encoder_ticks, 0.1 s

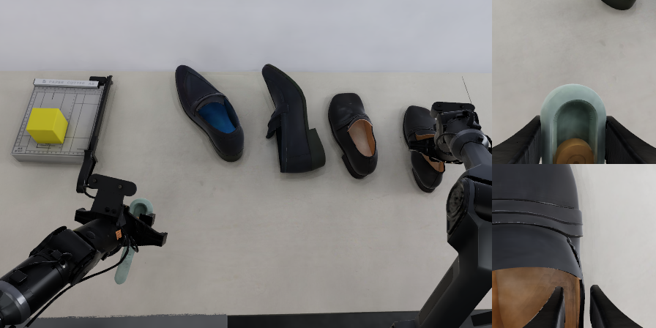R joints -17 121 -83 -23 39 11, 422 -512 64, 23 -34 -91, -29 -92 27, 19. L joints -29 67 -31 14 22 -23, 257 173 145, 55 -21 -81, -32 -95 3, 42. Camera -11 3 859, 47 -5 -88, -4 -100 4
1854,3430,1108,1789,2486,2171,19,1723,2812,1696,2211,2299,1787,42

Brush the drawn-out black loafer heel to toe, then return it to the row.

1860,3394,1111,1804,2518,2159,20,1723,2812,1696,2211,2299,1787,0
